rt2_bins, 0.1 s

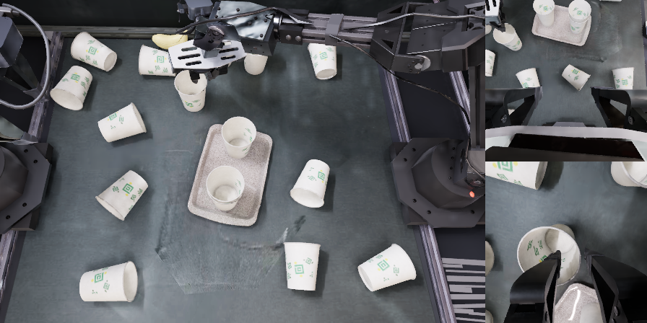R 231 51 86, 23 21 -95, 31 -94 -13, 25. L 14 272 279, 0 -48 -88, -100 -2 1, 63. Camera -244 0 711, 40 -5 -92, -2 -100 5

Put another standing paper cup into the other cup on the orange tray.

0 128 128 129 128 128 129 152 128 128 128 128 128 128 0
